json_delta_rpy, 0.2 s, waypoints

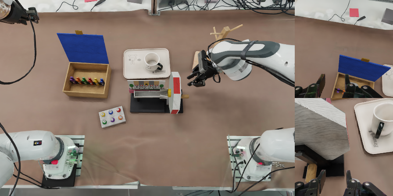R 368 -198 143, -10 60 -80, 99 -5 -16, 40. L 471 502 491, 47 10 -88, 21 -98 0, 38. Camera -43 27 1046, 32 1 -95, 0 -100 -1

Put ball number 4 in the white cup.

{"right": {"position": {"x": -33.6, "y": -7.2, "z": 5.7}, "rotation": {"roll": 3.5, "pitch": -0.5, "yaw": 1.4}}, "left": {"position": {"x": -0.4, "y": 4.6, "z": 6.1}, "rotation": {"roll": 6.6, "pitch": -1.5, "yaw": -10.6}}}
